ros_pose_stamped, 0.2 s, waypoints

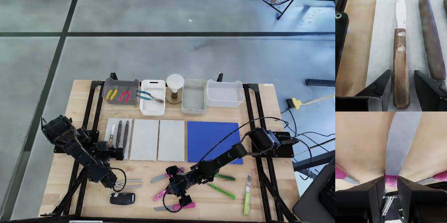R -229 22 11, -29 65 -70, -91 -41 0, 19. L -22 332 19, 71 -1 -70, -2 -100 -1, 24. Camera -290 25 1024, 43 1 -90, 2 -100 0
right_pose: {position: {x: -0.2292, y: 0.0223, z: 0.0106}, orientation: {x: -0.776, y: 0.499, z: 0.324, w: 0.208}}
right_gripper: {position: 0.0189}
left_pose: {position: {x: -0.0223, y: 0.3318, z: 0.0191}, orientation: {x: 0.923, y: -0.009, z: 0.385, w: 0.000}}
left_gripper: {position: 0.0244}

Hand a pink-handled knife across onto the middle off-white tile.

right_pose: {position: {x: -0.2292, y: 0.0223, z: 0.0206}, orientation: {x: -0.779, y: 0.497, z: 0.324, w: 0.203}}
right_gripper: {position: 0.0000}
left_pose: {position: {x: -0.0223, y: 0.3318, z: 0.0341}, orientation: {x: 0.923, y: -0.012, z: 0.384, w: 0.002}}
left_gripper: {position: 0.0494}
